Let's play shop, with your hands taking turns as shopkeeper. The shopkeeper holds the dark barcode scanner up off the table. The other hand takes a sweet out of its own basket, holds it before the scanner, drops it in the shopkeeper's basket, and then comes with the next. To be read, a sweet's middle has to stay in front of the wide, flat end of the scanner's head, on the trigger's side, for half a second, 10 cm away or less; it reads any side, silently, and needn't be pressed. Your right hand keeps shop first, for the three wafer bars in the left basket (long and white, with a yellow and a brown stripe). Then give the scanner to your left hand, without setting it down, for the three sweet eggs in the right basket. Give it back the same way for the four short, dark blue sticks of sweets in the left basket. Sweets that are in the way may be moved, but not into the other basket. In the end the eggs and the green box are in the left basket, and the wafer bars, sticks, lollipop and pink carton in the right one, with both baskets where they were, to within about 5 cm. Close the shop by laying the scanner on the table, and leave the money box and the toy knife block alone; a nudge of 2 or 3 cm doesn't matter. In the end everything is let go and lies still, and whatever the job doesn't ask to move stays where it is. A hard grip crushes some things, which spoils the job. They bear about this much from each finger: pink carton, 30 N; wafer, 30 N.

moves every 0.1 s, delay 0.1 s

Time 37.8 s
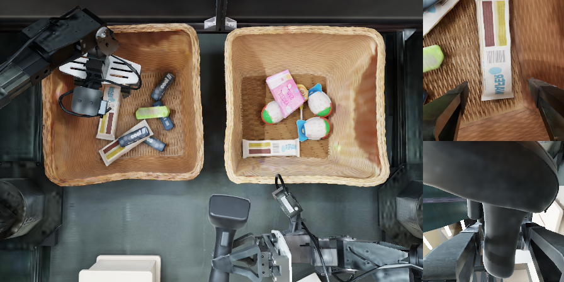C587 R498640209400502499502600499038 L441689287484593466402488514061

L498528501
L498521500
L498514500
L500506500
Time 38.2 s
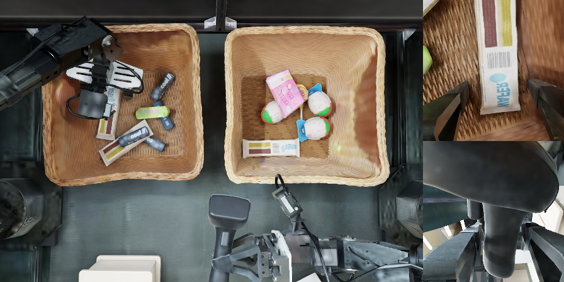C587 R498640209400502499502600499038 L440698287484593466402488514061

L500503500
L500503499
L500503499
L499503500
L500503500
L500503500501500500492
L500503500501500500492
L498503500500500500484
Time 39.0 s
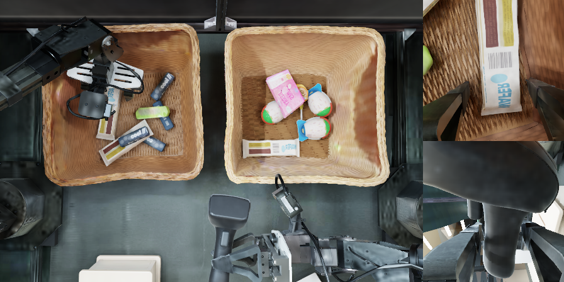C587 R498640209400502499502600499038 L441698287485593466402489514056

L497502501500500500484
L496502501500500501484
L496502501500500501484
L496502501500500501492
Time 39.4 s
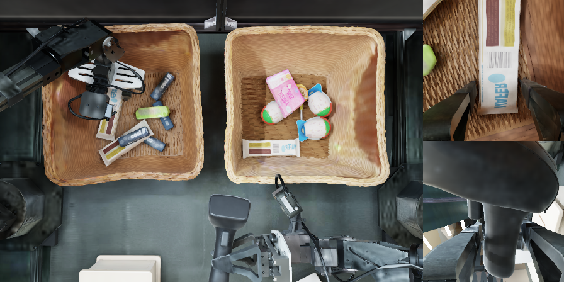C587 R498640209400502499502600499038 L441698287486593466401490514044

L496502501500500501492
L498488500500499501492
L501475499
L511458497499496498490
